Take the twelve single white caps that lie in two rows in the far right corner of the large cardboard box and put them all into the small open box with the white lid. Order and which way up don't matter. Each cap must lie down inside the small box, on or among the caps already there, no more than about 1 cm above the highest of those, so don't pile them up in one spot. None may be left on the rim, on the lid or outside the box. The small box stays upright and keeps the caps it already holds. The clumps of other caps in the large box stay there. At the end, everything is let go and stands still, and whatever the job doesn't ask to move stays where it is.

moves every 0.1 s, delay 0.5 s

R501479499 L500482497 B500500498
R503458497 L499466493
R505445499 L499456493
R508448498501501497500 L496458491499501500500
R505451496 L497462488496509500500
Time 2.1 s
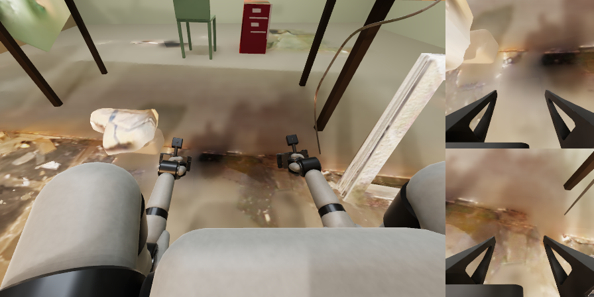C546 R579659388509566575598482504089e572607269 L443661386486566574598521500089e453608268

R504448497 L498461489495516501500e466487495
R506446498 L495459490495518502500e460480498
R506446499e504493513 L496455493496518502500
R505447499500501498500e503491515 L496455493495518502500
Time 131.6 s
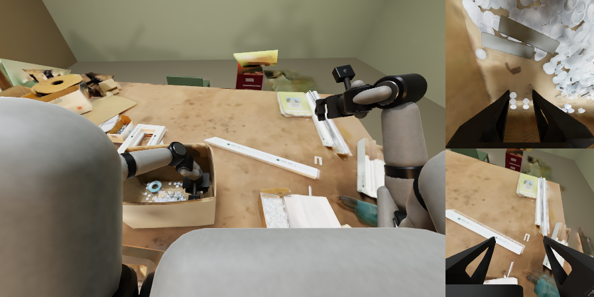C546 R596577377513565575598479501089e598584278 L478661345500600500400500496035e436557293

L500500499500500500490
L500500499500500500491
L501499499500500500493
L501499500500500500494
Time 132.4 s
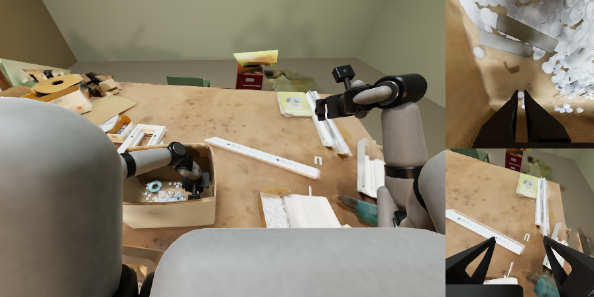C546 R596577377513565575598479501089e598584278 L478661345499600500400499496011e436557293

hold
hold
L494482500
L489464501
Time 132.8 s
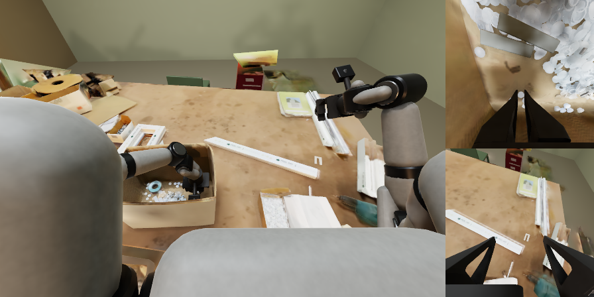C546 R596577377513565575598479501089e598584278 L478661345500600501400500496011e436557293

L485448505
L486442506
L491441504
L492443502
L492443502
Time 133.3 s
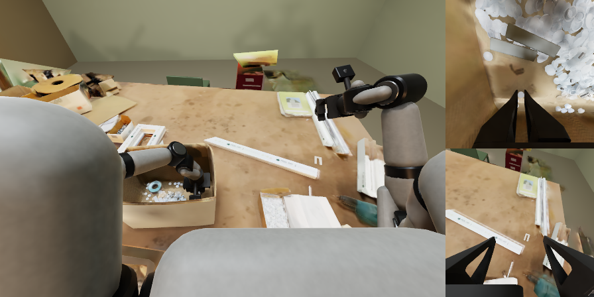C546 R596577377513565575598479501089e598584278 L479655343501600499400501496011e434553292

L494442502
L502444499
L508445497
L522452492
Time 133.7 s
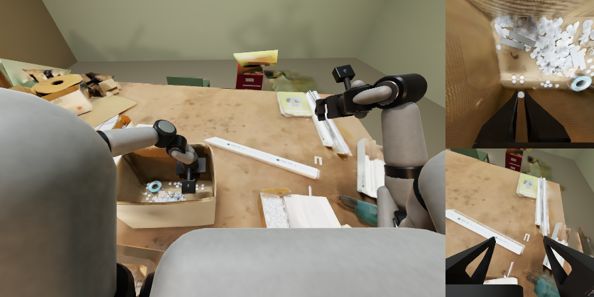C546 R596577377513565575598479501089e598584278 L476633345501600500400501495011e428539289

L530458490
L534473489
L533483490
L533489489
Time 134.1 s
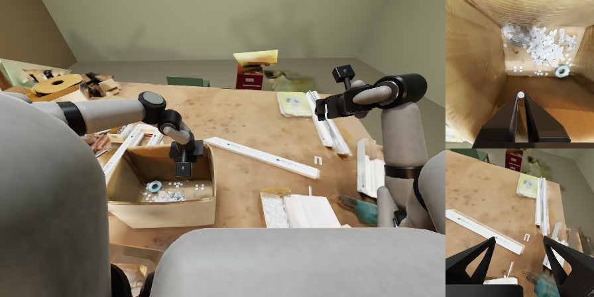C546 R596577377513565575598479501089e598584278 L478611344501600500400501495011e426526286

L534494488499502500500
L535495489
L535498487
L536498487
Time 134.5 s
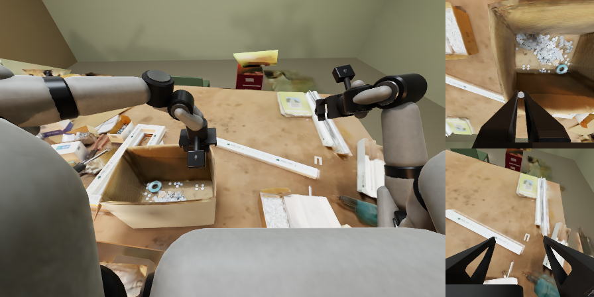C546 R596577377513565575598479501089e598584278 L490599340500600501400500495011e428520286

L536497489
L536497488
L535499487
L535501487
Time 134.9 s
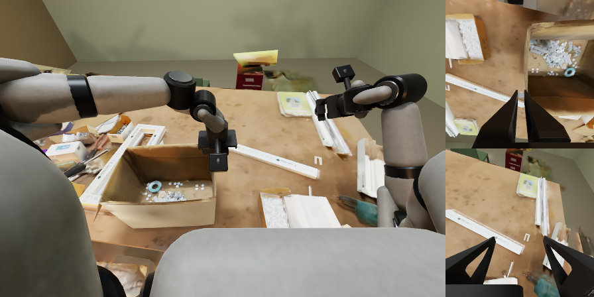C546 R596577377513565575598479501089e598584278 L504598334501600500400501496011e432521290

L535503487
L535508487
L533513488
L532515488500502501500
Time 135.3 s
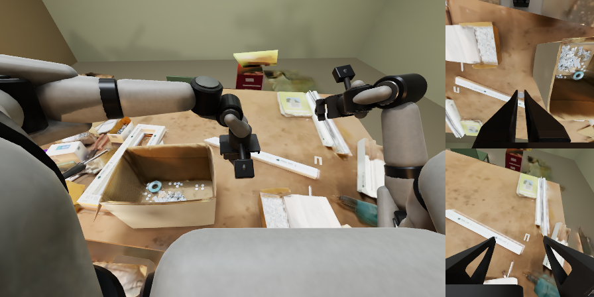C546 R596577377513565575598479501089e598584278 L518598330501600500400501495011e438524296

L528519492e526509513
L526524492e525510511
L524525493
L523526495
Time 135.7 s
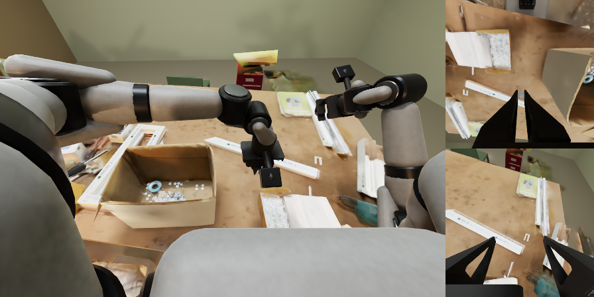C546 R596577377513565575598479501089e598584278 L533601324501600500400501497011e446528302

L519532494
L516533495
L514533497
L513534497
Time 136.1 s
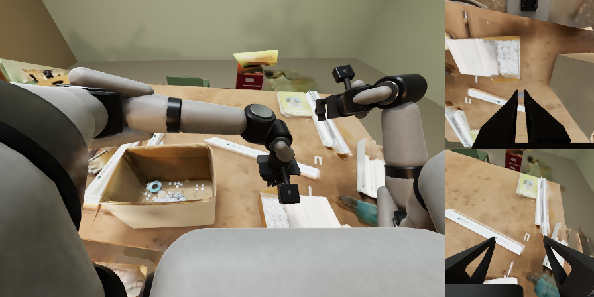C546 R596577377513565575598479501089e598584278 L543610321499600500400499497011e456534307

L511535497
L511532497
L510528498
L509523498
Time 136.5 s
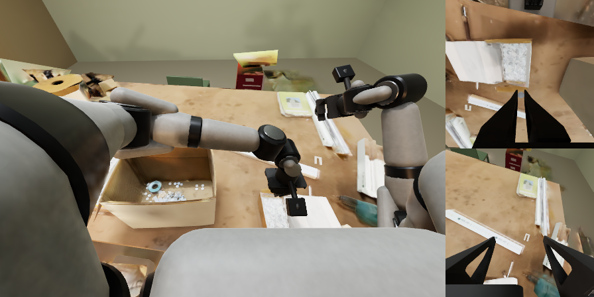C546 R596577377513565575598479501089e598584278 L549623319499600500400499498011e463542309

L506515498
L505512499
L503512501
L502512500
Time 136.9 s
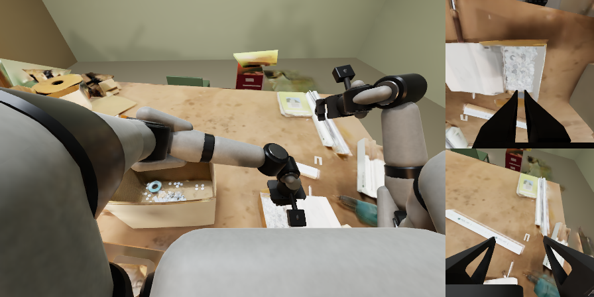C546 R596577377513565575598479501089e598584278 L552636318499600500400499497011e469550309

L502508500
L502506500
L501506500
L500508500
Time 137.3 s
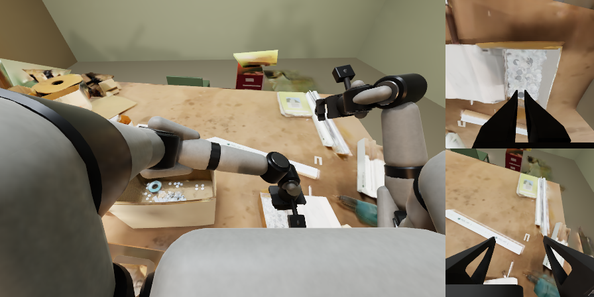C546 R596577377513565575598479501089e598584278 L554642318499600500400499497011e472554308

L500508500
L500508500
L500505500500501500514
L500502500500501500511
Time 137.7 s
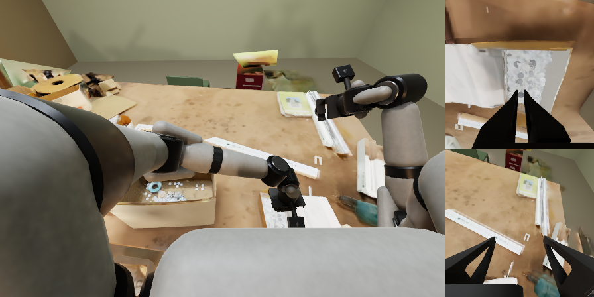C546 R596577377513565575598479501089e598584278 L555645317500600500400499496011e473556308

L501500500501501499507
hold
hold
hold
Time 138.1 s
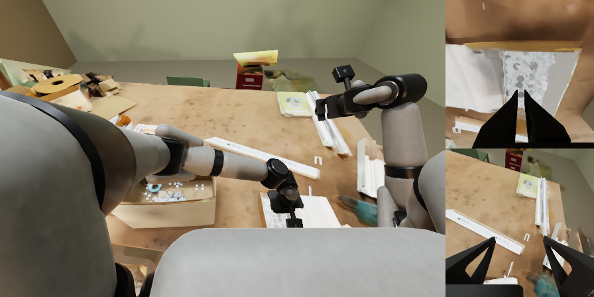C546 R596577377513565575598479501089e598584278 L554648317499600500400499496015e473557307

hold
hold
hold
hold
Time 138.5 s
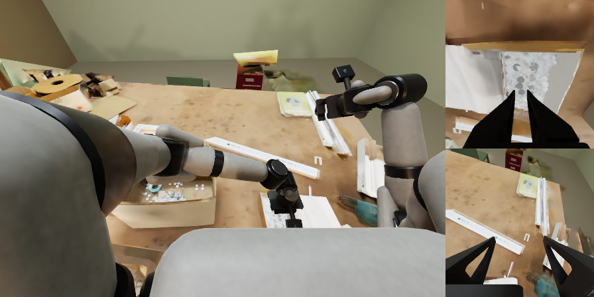C546 R596577377513565575598479501089e598584278 L555648317500600500400500497021e473556307

L495482501
L491464503
L487451507
L485447512
L484446510
L483446509
L479448512
L475450513
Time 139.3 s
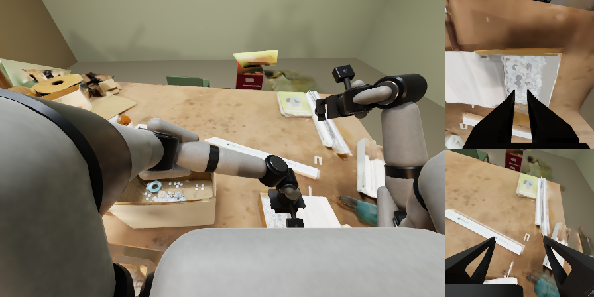C546 R596577377513565575598479501089e598584278 L553637316501600499400501499021e468551308

L466457514
L461461515
L460472516
L463480515
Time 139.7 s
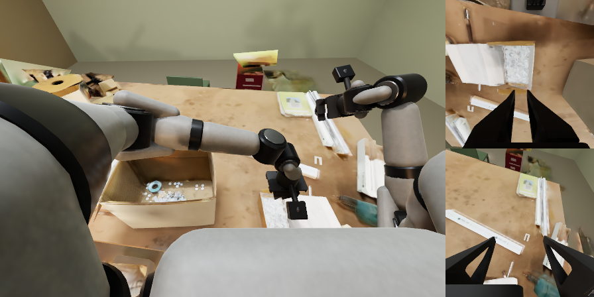C546 R596577377513565575598479501089e598584278 L547617319502600500400502498021e459538308

L466485512
L467488512501499501500
L466491514
L467493513
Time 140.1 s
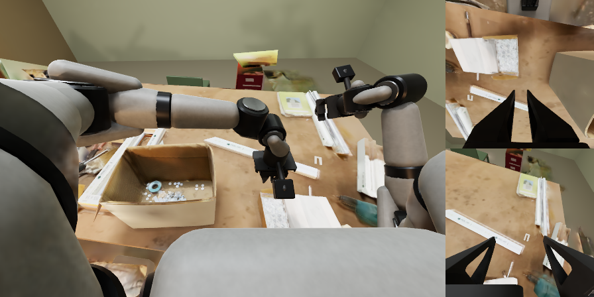C546 R596577377513565575598479501089e598584278 L534602324501600500400501498021e448527303

L466494515
L466494515502498499500
L465496516502498500500
L464496516
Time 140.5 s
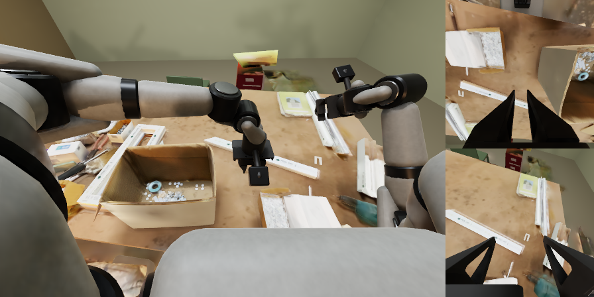C546 R596577377513565575598479501089e598584278 L520599328499600500400499498021e440522297

L465497517
L465498516
L466501516502498500500
L466506515
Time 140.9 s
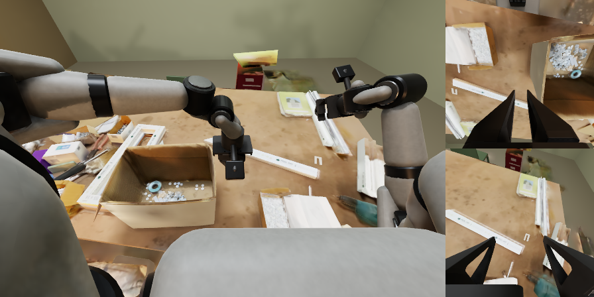C546 R596577377513565575598479501089e598584278 L507598332500600500400500498021e433519291

L466508513
L470514512
L474519512
L476522510
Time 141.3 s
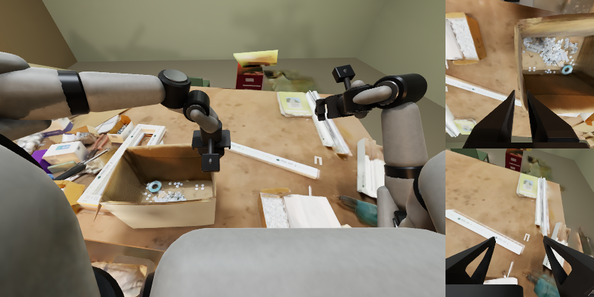C546 R596577377513565575598479501089e598584278 L493598338499600502400500498021e430518287

L482526509
L488530508
L492533505
L498533504
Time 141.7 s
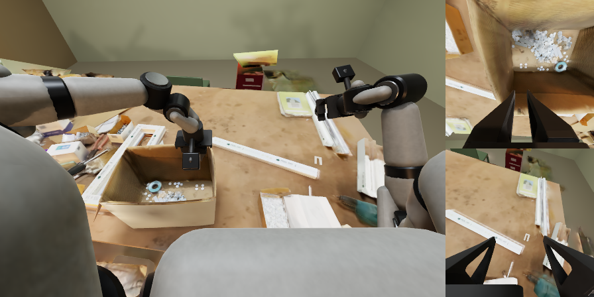C546 R596577377513565575598479501089e598584278 L481605343499600503400499497021e427520285

L501533504
L503533504
L504534504
L503534505
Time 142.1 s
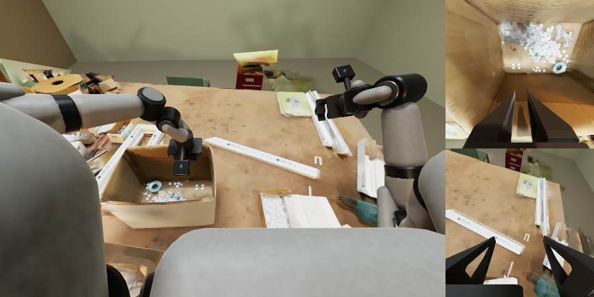C546 R596577377513565575598479501089e598584278 L474617346499600503400499496021e427527287

L504533504
L505531504
L504526504
L504521504e504519501
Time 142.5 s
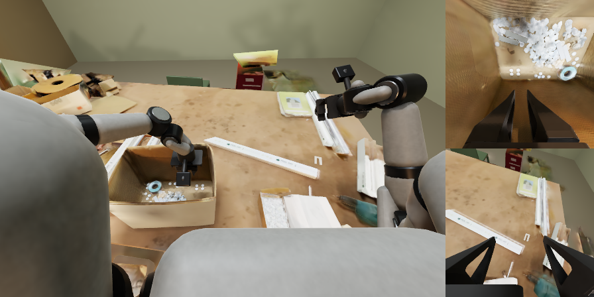C546 R596577377513565575598479501089e598584278 L474632346499600502400499497021e429536290

L503517505e503516500
L502514503
L502511501
L502507503
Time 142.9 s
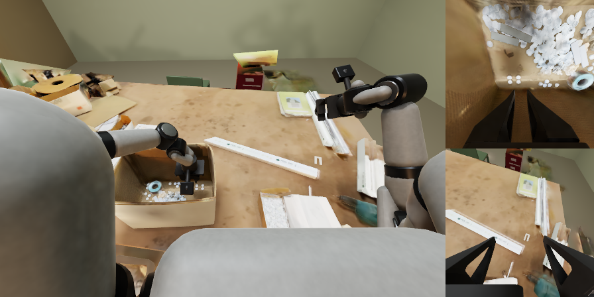C546 R596577377513565575598479501089e598584278 L475645347499600502400499497021e431544292

L501506505
L501506504
L501505503
L502505503
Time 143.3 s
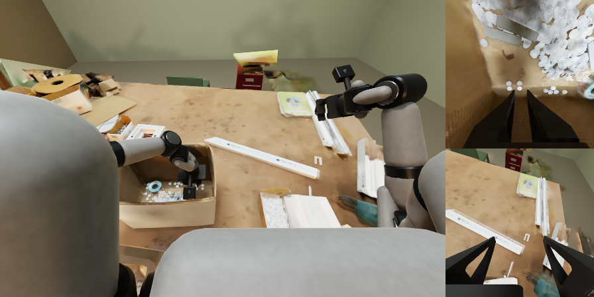C546 R596577377513565575598479501089e598584278 L475651347499600502400499497021e433550293

L501504504
L501501504
L501499504
L500497504
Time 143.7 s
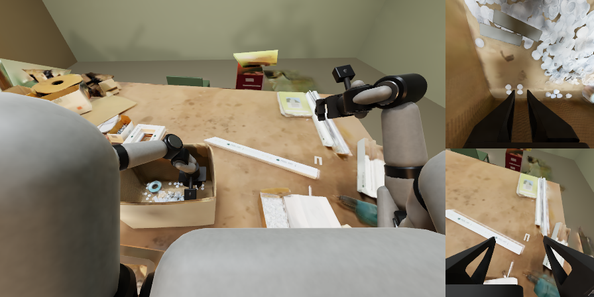C546 R596577377513565575598479501089e598584278 L475654347499600502400499497021e434552293

L500498504
L500498504
L500498504
L500498502
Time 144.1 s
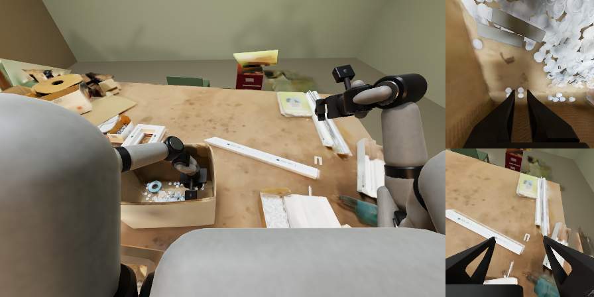C546 R596577377513565575598479501089e598584278 L476656347499600502400499497021e435553293

hold
hold
L500503501
L500506501
L501508499
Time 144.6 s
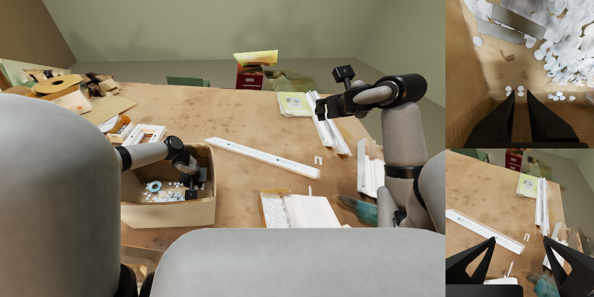C546 R596577377513565575598479501089e598584278 L476656348499600503400499496021e435553293

L502507498
L501507500
L500507500
L500507499
L501504499500500500495
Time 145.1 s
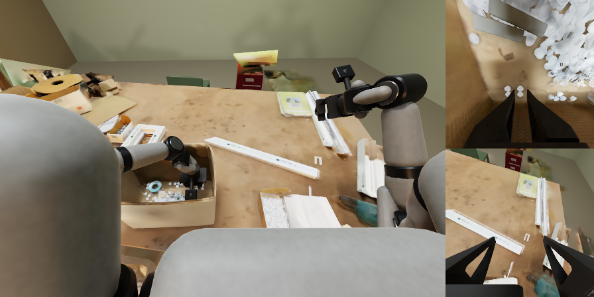C546 R596577377513565575598479501089e598584278 L475658348499600503400499496021e436554293

L501501500501500500495
L500500500501500500490
L499500500500500500491
L500500499500500500493
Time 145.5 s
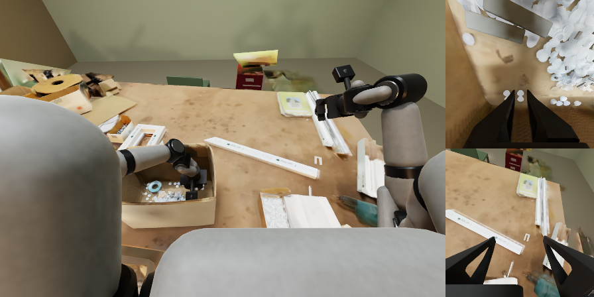C546 R596577377513565575598479501089e598584278 L476660348499600503400499496021e437556294

L501500499500500500494
L500500499500500500495
L500500499500500500495
L500500499500500500505
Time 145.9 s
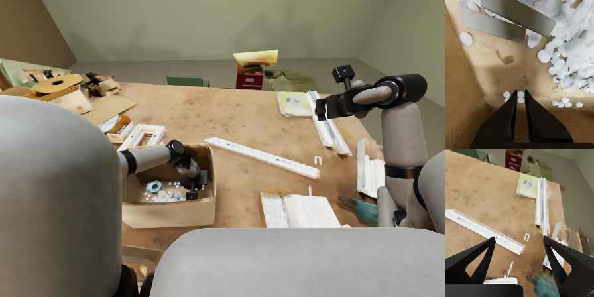C546 R596577377513565575598479501089e598584278 L475661349499600504400499496011e437557294

hold
hold
hold
L498482497
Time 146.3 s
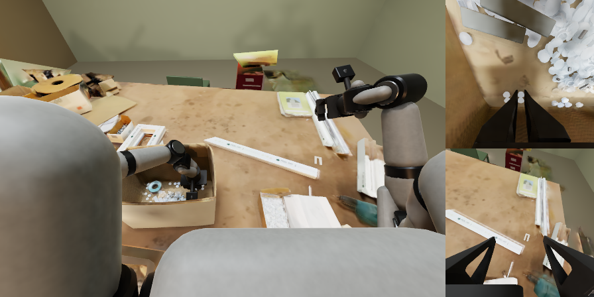C546 R596577377513565575598479501089e598584278 L475661349499600504400499496011e437556294

L496465496
L491450500
L489444503
L492444500
L494445498
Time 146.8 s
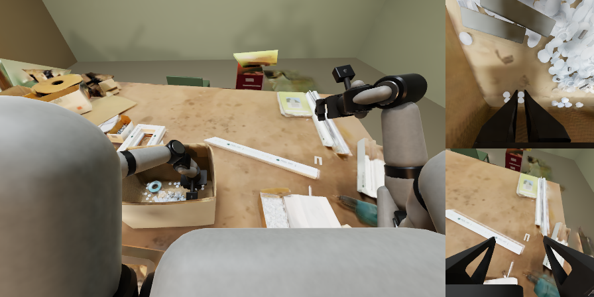C546 R596577377513565575598479501089e598584278 L477659348501600503400501496011e435554293

L495445497
L496444498
L501445496
L506447494
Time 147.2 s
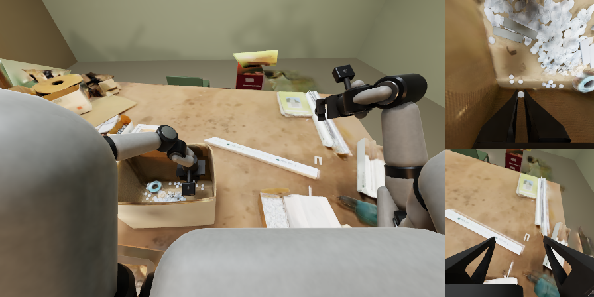C546 R596577377513565575598479501089e598584278 L475638348501600504400502496011e430542290

L519453490
L527457488
L532471488
L531482489
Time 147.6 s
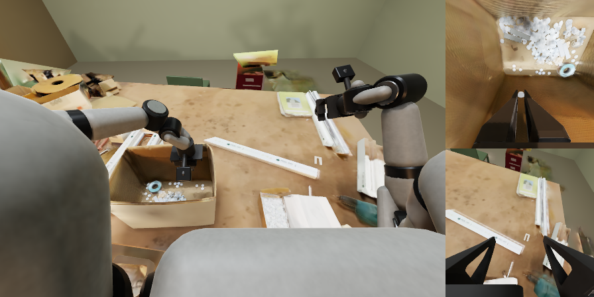C546 R596577377513565575598479501089e598584278 L475617347501600504400501495011e426529287

L531489488
L533493486
L534494488
L534497487e509507513
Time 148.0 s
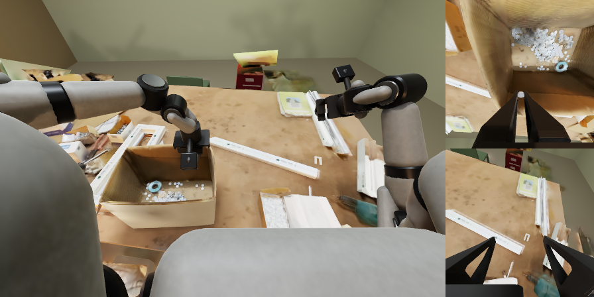C546 R596577377513565575598479501089e598584278 L485600343501600505400501495011e427520285

L534499486498502501500e510509514
L536500486
L536499487
L535501486
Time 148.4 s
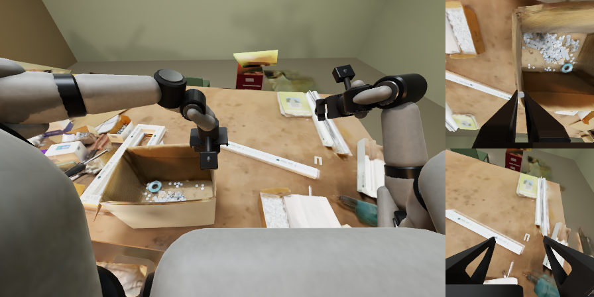C546 R596577377513565575598479501089e598584278 L498598339501600505400501495011e430520288

L534505484
L533506485
L532511485
L531516487
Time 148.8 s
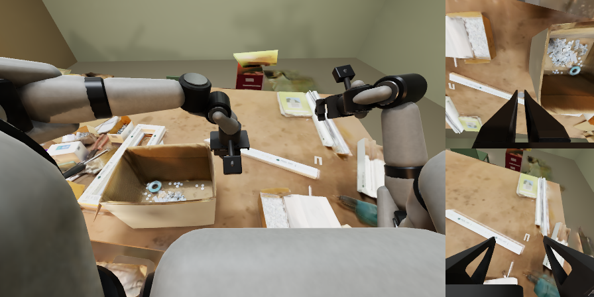C546 R596577377513565575598479501089e598584278 L512597335500600504400501496011e435523294

L529518487
L525522490e523510513
L522526491e523511511
L522527492
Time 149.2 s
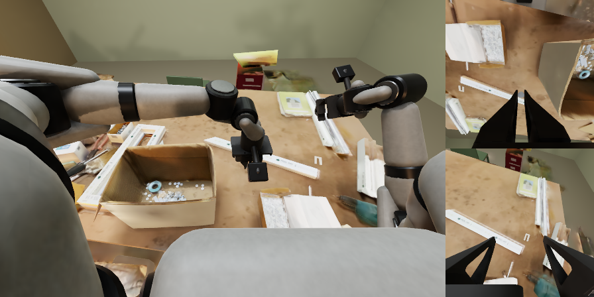C546 R596577377513565575598479501089e598584278 L526599330501600504400501496011e442527300

L520528494
L515533493
L513534493
L512533495
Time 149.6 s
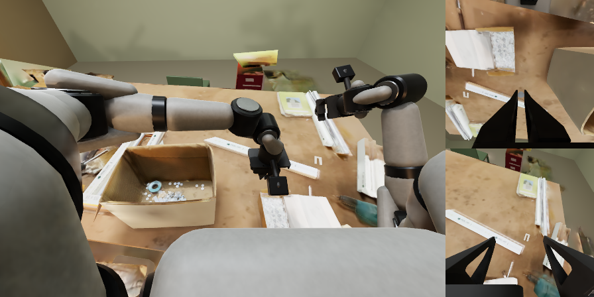C546 R596577377513565575598479501089e598584278 L536609325499600503400499497011e450533305

L511534495
L509535495
L508532495
L507528496
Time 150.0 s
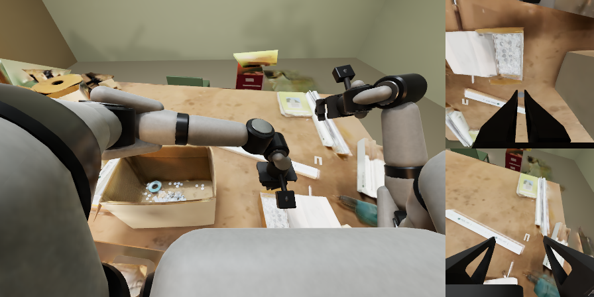C546 R596577377513565575598479501089e598584278 L543621324500600503400500497011e457541307

L506523497
L504514497
L503511497
L502512498
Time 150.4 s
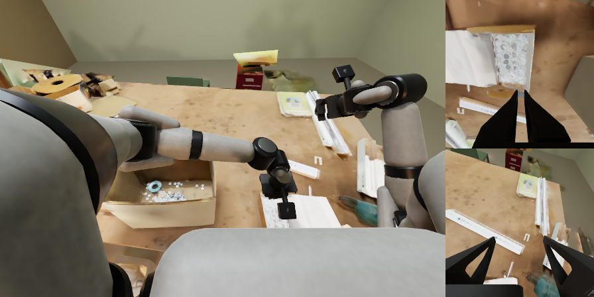C546 R596577377513565575598479501089e598584278 L547634323500600503400500497011e463549308

L500513497
L500508497
L500506499
L500507499
